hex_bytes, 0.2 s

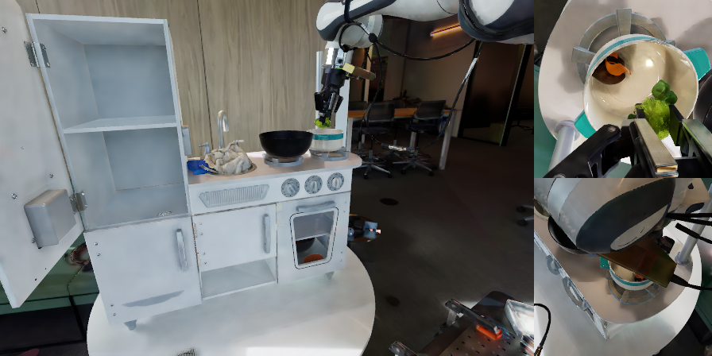R 192 99 893, -17 99 0, -72 -12 -68, 26. Camera 453, -1 31 95, 100 3 0

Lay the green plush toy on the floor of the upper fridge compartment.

7FB7FF811800800800E2C
